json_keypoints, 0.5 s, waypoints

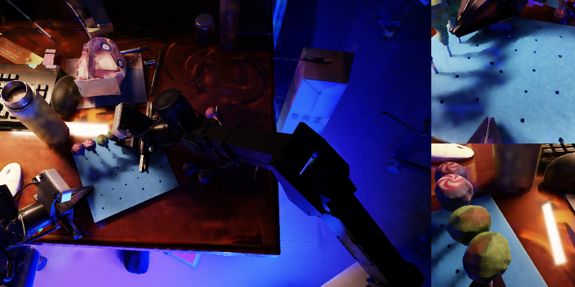R 562 14 32, 48 77 -41, 85 -53 -1, 5. L 498 123 17, 17 -91 -38, -98 -19 0, 0. Camera 158 -3 766, 36 -21 -91, -51 -86 0
{"right": {"points": [504.0, -78.7, 81.2, 551.5, 20.8, 32.3, 572.3, 7.6, 32.1]}, "left": {"points": [476.7, 232.1, 61.8, 487.8, 120.9, 16.8, 507.4, 124.7, 16.7]}}

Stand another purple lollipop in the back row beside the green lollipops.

{"right": {"points": [503.2, -80.5, 81.1, 546.3, 21.9, 32.4, 576.1, 3.1, 32.1]}, "left": {"points": [474.5, 231.6, 58.8, 484.9, 121.0, 12.2, 504.5, 124.9, 11.7]}}
